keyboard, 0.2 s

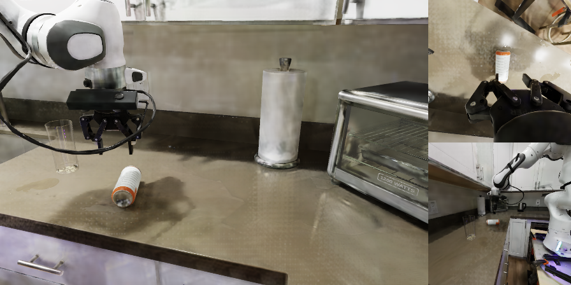R -246 292 678, -3 100 7, -99 -3 -11, 68. Camera 426, 0 37 93, 100 0 0

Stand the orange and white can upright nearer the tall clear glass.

> f10 s1 k2 z19
